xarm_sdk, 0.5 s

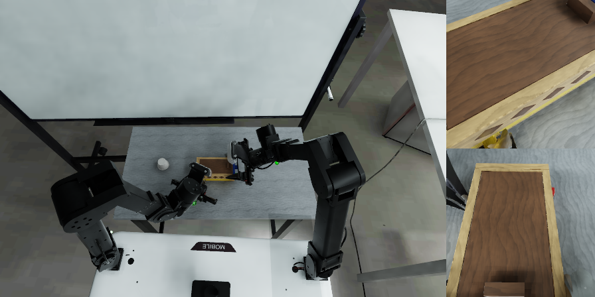R 317 -40 11, -4 81 -59, 100 5 0, 72. L 262 48 -12, 69 -34 -63, -42 -91 3, 0. Camera -86 -24 817, 51 1 -86, 4 -100 1
right.set_servo_cartesian([317.3, -40.2, 10.5, 179.5, -53.9, 93.4])
right.set_gripper_position(712)
left.set_servo_cartesian([261.6, 48.5, -12.2, 177.6, -50.6, -23.1])
left.set_gripper_position(0)

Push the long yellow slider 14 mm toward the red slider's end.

right.set_servo_cartesian([316.5, -41.5, 10.7, 180.2, -56.6, 92.6])
right.set_gripper_position(617)
left.set_servo_cartesian([249.4, 49.2, 4.4, 181.6, -50.8, -24.6])
left.set_gripper_position(148)
